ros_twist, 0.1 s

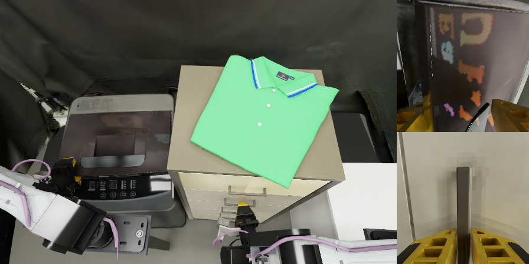R 132 -9 -292, 95 18 -26, 26 2 96, 11. L 213 589 -219, 73 5 -68, 67 15 73, 49. Camera -33 108 581, 46 5 -89, 6 -100 -3

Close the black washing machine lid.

right_twist: {linear: {x: -0.027, y: -0.004, z: 0.002}, angular: {x: 0.00, y: 0.00, z: 0.00}}
right_gripper: {position: 0.000}
left_twist: {linear: {x: -0.083, y: -0.004, z: -0.003}, angular: {x: 0.00, y: 0.00, z: 0.00}}
left_gripper: {position: 0.049}
